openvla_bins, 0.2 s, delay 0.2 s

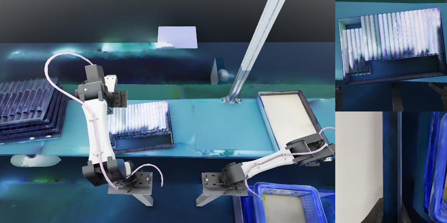R 813 268 1114, 40 26 88, 5 95 -30, 12. L -232 -46 822, 2 5 100, 100 -2 -2, 90. Camera 1155, -2 -51 -86

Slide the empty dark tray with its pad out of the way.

128 127 128 128 128 128 0 128 128 128 128 128 128 255
